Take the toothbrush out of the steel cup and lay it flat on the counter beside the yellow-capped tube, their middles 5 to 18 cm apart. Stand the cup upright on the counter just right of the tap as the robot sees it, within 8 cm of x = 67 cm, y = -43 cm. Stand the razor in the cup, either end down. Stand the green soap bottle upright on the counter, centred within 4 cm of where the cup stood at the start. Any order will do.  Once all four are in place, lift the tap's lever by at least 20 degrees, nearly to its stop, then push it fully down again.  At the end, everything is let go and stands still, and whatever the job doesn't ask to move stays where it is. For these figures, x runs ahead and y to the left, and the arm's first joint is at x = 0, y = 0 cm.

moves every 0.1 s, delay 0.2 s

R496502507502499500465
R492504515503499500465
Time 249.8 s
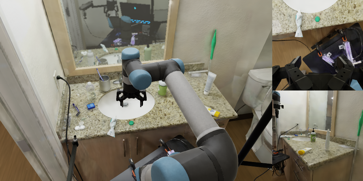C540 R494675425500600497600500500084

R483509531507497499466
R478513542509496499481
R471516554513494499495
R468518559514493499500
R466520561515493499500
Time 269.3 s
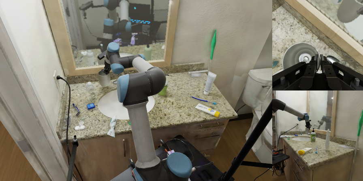C540 R446713553474590535565490576007

R529456509500509500493
R544449510500514500493
R553451511500517500493
R565462510500520500493
R569472510500522500493
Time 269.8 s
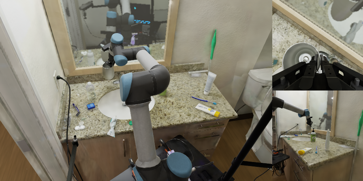C540 R461695557480590538576490564007

R574488508500523500493
R575497506500523500493
R575506504500523500493
R575509504500523500493
R574515504499523500493
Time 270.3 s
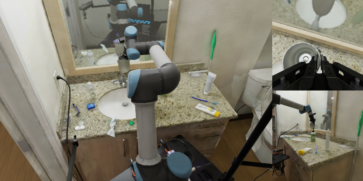C540 R493688560494590543594490534007

R574517504499523500493
R561535503500519500493
R549551502500515499493
R527563500500508499493
R513562500499504500493
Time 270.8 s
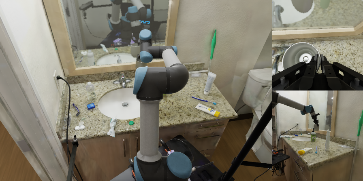C540 R523699562508590543599490503007

R502553499
R501544500
R500532499
R500527499
R500521499
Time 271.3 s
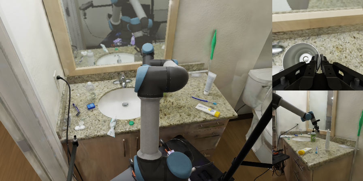C540 R526719562510590543599490499007

R501519499
R500514499
R500511499
R500508499
R500507499
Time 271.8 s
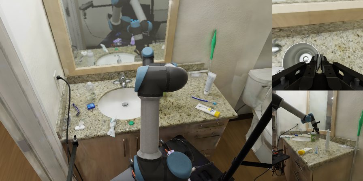C540 R526723562510590543599490499007

R500507499499500500533
R500506499500500500533
R500504500500500500533
R500503500500500500522
R500501500499500500510
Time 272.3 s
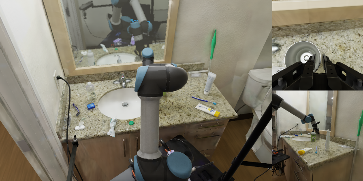C540 R526725562510590543599490499029

hold
hold
hold
hold
R500491498
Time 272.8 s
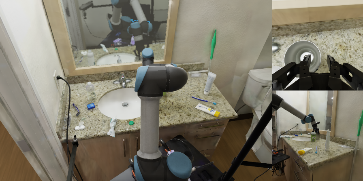C540 R526726562510590542599490499040

R499482496
R497463488502500500500
R494450481
R487455458508501500540
R482471441511502501540
R481485427515503502540
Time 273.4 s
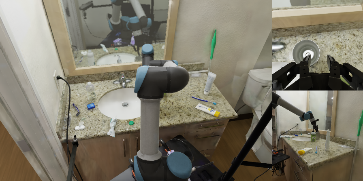C540 R524712555510589544599490499041

R483485428516503502532
R504493433519504502521
R523499439521504502510
R550508460520504503500
R562513476518503503500
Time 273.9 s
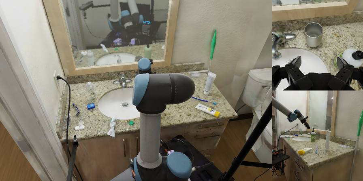C540 R523709524511574566599494491085

R564520498515503502500
R556526508512503501500
R534524517507502500500
R518520517
R503509511
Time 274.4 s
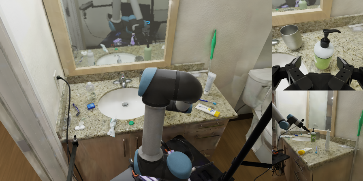C540 R548717521512558581599500485085

R502503504
hold
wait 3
R501503506
R502508512
R503512518
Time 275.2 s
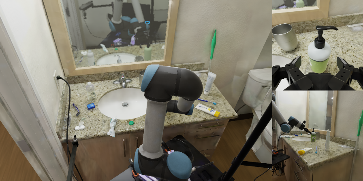C540 R549720524512558581599500485085

R503513520
R503512518
R502510515
R501507510
R500505508
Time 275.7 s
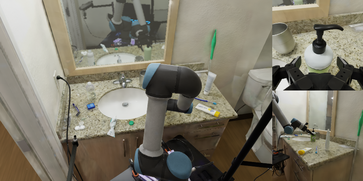C540 R550725532512558581599500485085

R500503505
R499502503
R499501502500500501460
R499501502500500501460
R500501502500500500460
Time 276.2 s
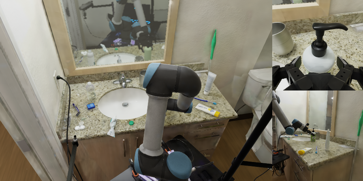C540 R551727534512558581599500485083

R500501502500500500460
R500501501500500500460
R499501500500500500460
R500495500500500500460
R500489500
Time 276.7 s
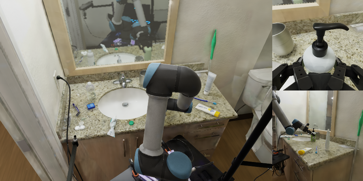C540 R551727534512557581599500485063

R500477500
R500468500
R500468500
R500474501
R500485501
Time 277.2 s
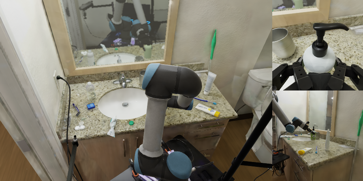C540 R550718534512558581599500485063

R500490501
R500495500
R500495500
R500495500
R500495500
R500496500
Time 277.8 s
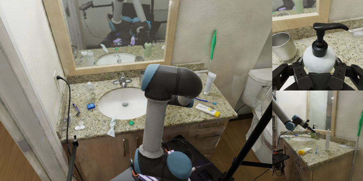C540 R550715534512558581599500485063

R500498500
hold
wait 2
R492497498500498500490
R484494496500496500490
R465487490500491500490
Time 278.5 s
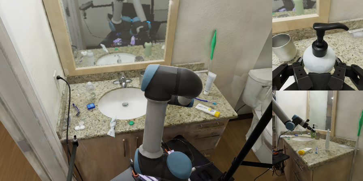C540 R550714534512557581599500486063

R452484485500488500490
R438480482500485500490
R433480482500484500490
R428481483499483500490
R427483484499484500490
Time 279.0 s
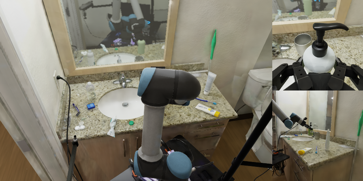C540 R528706529497557582600500504063

R426486488499484500490
R425487492500485500490
R424491498500485500490
R424495501500486500490
R426504510500488499490
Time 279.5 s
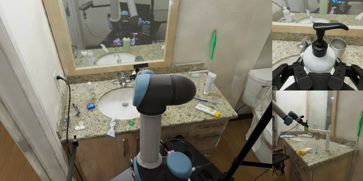C540 R494699524476557579596500528063

R427511516500490499490
R432521527499493500490
R436527532499495500490
R442533538499497500490
R443535539
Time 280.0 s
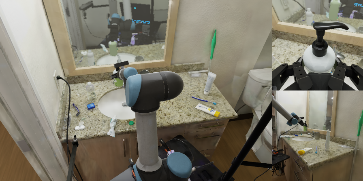C540 R462703533465557575591500542063

R452536535499498500490
R458536529
R473534519
R480532513
R491526506
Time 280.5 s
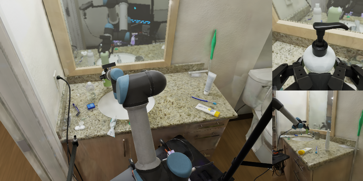C540 R442717548463557574590500545063

R494522503
R498517501
R498515500
R499510500
R499507500
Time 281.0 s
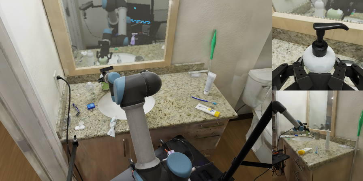C540 R439725549463557573590500545063

R499506500
R499506500
R499506500500499500522
R500506500500499500522
R500504500500500500522
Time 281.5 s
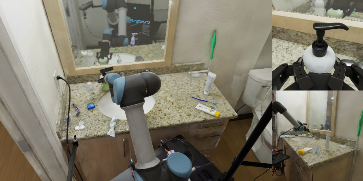C540 R439726549463557573589500545066

R501503500499500499516
R501503499
R500503499
hold
hold
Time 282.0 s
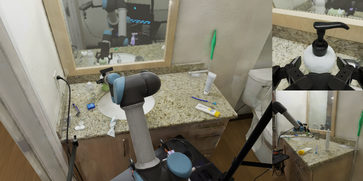C540 R439727549463558573589500545085

hold
R503496494
R506491488
R513480474
R518472466
R513474450499499500460
R504482441498497500460
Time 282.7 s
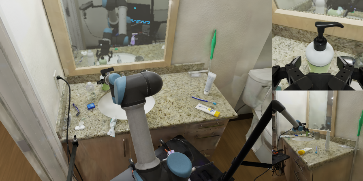C540 R443722541463558572589500545085

R491496433497495500460
R483504433496493500469
R476510433495493499483
R475511433494492499495
R469513436493491499500
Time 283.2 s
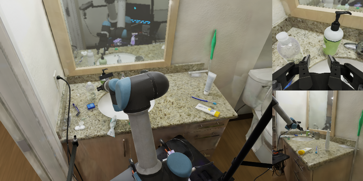C540 R439721513458562566585502552038

R464516439492490499500
R454519449491489499500
R448521457491488499500
R446521472491488499500
R448521481491488498500
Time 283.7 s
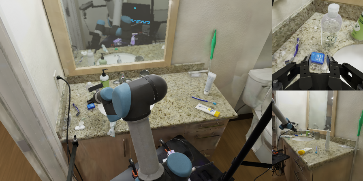C540 R421729488450571550576508564038

R460516492493491499500
R471512495495494499500
R486506498498497500500
R493503499
R499500499
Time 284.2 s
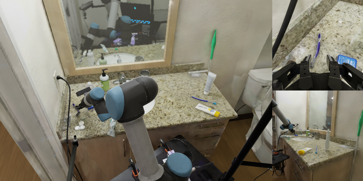C540 R405735483446576536568514572038

hold
hold
R495506504
R490512507500498500500
R488516509
R489514508500498500500
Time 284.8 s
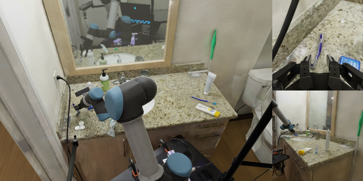C540 R403738484445576536567514573038

R492511506
R493508505500498500500
R495505502
R497502502
R499501501500500500484
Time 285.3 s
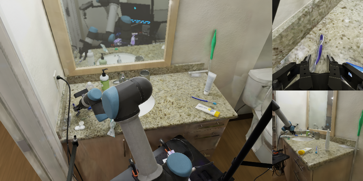C540 R400742487444576534565514575038

R499501501500500500484
R499501501500500500485
R499501501
hold
R499501500
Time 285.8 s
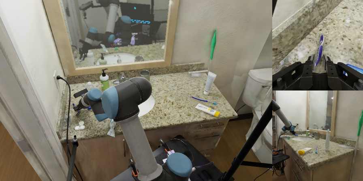C540 R399742487444576534565514575022

R499501500500500500478
R499501500500500500478
R499501500500500500480
R500501500500500500491
R500501500500500500490
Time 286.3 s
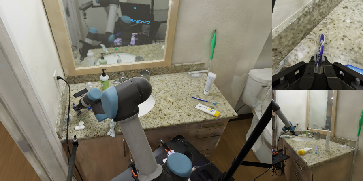C540 R399742487444576534565514575010

R500501500500500500490
R504495498
R509488495
R517478503
R523472513
R521476519
R516482517
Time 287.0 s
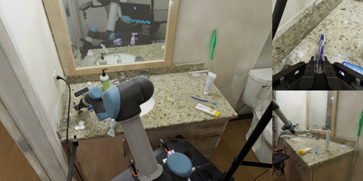C540 R404737488444576534565514575010

R508491510
R504493505
R501495501
R501495501
R501497501
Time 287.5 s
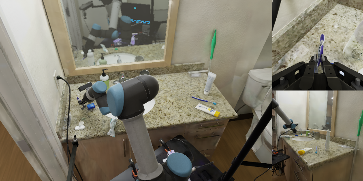C540 R407733492444576534565514575010

hold
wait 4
R508496498500498497490
R515492496500496495490
R533483493499491490490
R544479491499487486490
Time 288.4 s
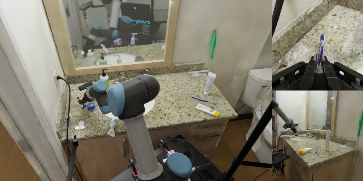C540 R410731492446577533564512576010

R558472492499483481490
R562471495500481480490
R565470501499480478490
R564471506499479478490
R563472513499479478490
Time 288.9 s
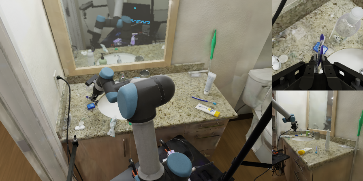C540 R435719489463591519543498590010

R563473518500479478490
R561475526500480478490
R560475530500480478490
R558478536499480479490
R557480539499480478490
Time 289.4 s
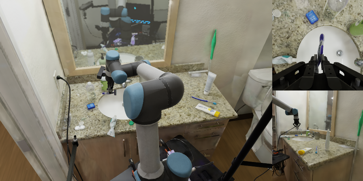C540 R463707497492599511509490599010

R554484545499481479490
R552485548499481479490
R550488553499482480490
R548488555499482480490
R546491558499483481490
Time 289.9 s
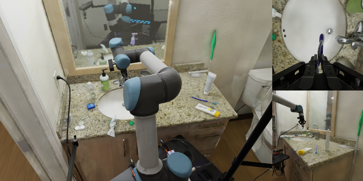C540 R491698520525596512473495596009

R544492560499483482490
R542494563499484482491
R540494564499484483491
R536496561499486484491
R532497558499487486491
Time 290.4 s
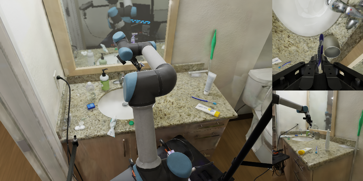C540 R509693545545587520451506587009

R523500544499491490491
R517501532499494493491
R508502515500497497491
R503503508
R500504502
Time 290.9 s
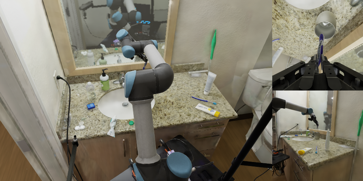C540 R519691563554580526440515579009

R500503501
R500503501
R500503501
R500502501
hold
hold
